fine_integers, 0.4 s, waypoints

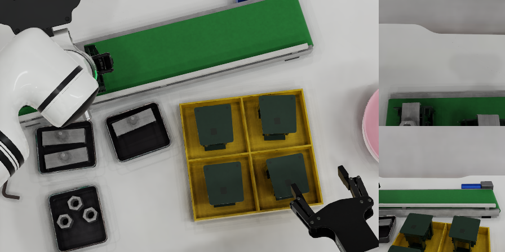R 246 -167 116, 84 11 -53, 13 -99 0, 62. L 488 119 109, 38 2 -93, 2 -100 -1, 50. Camera 166 35 950, 23 -5 -97, -22 -97 0
24582,-16711,11563,-26884,-1839,-14900,6200,48756,11896,10912,-30697,-308,-5997,4994

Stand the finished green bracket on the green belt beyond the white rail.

24544,-16772,11488,-26833,-1773,-14910,6200,50571,12042,7858,-30734,-475,-6038,3912
